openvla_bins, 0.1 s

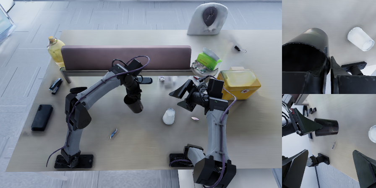R 178 22 817, -60 -24 77, 56 56 61, 87. L -14 20 915, 29 34 90, 94 -29 -19, 6. Camera 954, 0 -55 -84

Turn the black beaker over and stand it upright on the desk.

129 129 133 124 142 118 255 126 132 132 135 117 138 0
